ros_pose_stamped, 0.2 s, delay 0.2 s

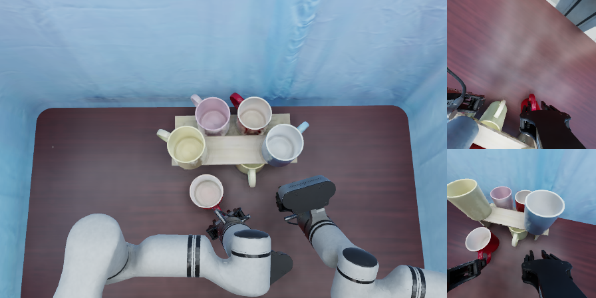R 323 -165 105, 48 12 -87, 26 -97 0, 28. L 262 -8 106, 18 11 -98, -52 86 0, 32. Camera 255 -8 983, 19 -1 -98, -5 -100 0
right_pose: {position: {x: 0.3228, y: -0.1650, z: 0.1052}, orientation: {x: -0.958, y: -0.126, z: -0.256, w: 0.031}}
right_gripper: {position: 0.0276}
left_pose: {position: {x: 0.2619, y: -0.0082, z: 0.1056}, orientation: {x: -0.266, y: 0.958, z: 0.029, w: 0.102}}
left_gripper: {position: 0.0325}

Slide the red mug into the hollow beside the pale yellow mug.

right_pose: {position: {x: 0.3229, y: -0.1652, z: 0.1052}, orientation: {x: -0.958, y: -0.126, z: -0.256, w: 0.031}}
right_gripper: {position: 0.0290}
left_pose: {position: {x: 0.2633, y: -0.0100, z: 0.0898}, orientation: {x: -0.262, y: 0.959, z: 0.031, w: 0.106}}
left_gripper: {position: 0.0331}
